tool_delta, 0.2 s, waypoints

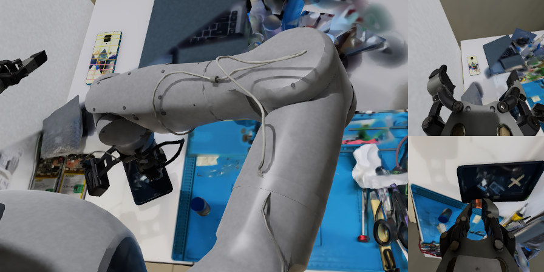R -323 767 323, -12 99 -6, -35 1 94, 21. L -533 547 517, 29 34 90, 96 -3 -29, 121. Camera 820, -25 86 44, 96 27 0

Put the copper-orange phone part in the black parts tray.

R499500508500500500490 L500500501500499500500
